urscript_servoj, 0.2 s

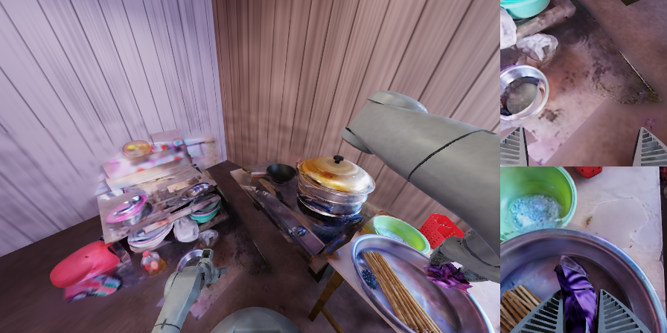R joints 53 13 111 -132 -148 -17 59, 271 -595 158, 19 -27 -94, -82 -57 0, 36. L joints 68 -1 0 -102 1 55 0, 425 225 -185, 48 0 -88, 0 -100 0, 119. Base. Camera 48 26 674, 87 0 -50, 0 -100 -1
servoj([0.9222, 0.2232, 1.9401, -2.3027, -2.5799, -0.2938, 1.0291]) # right
rq_move(178) # right
servoj([1.1923, -0.0110, 0.0051, -1.7805, 0.0160, 0.9559, -0.0027]) # left
rq_move(2) # left
set_base([0.000, 0.000, 0.0000])

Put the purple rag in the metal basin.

servoj([0.9279, 0.2064, 1.9918, -2.3036, -2.5808, -0.2378, 1.0090]) # right
rq_move(221) # right
rq_move(0) # left
set_base([0.000, 0.000, -0.0005])
